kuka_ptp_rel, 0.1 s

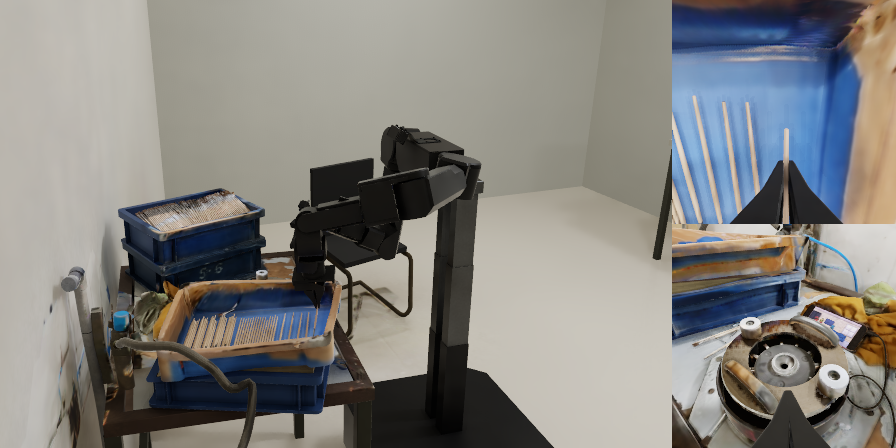R joints -6 7 13 -115 -22 21 46, 530 -43 173, 73 63 -26, 65 -76 1, 0. L joints 102 -49 -116 70 4 -81 17, 563 390 188, -12 -10 -99, -94 33 8, 3. Torso joints 60. Base. Camera 931 1836 942, -26 -90 -34, -96 28 0

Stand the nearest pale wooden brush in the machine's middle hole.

L: PTP_REL {A1 1.18, A2 -2.07, A3 0.80, A4 1.63, A5 0.00, A6 0.67, A7 0.00}
L: GRIP(0.0)
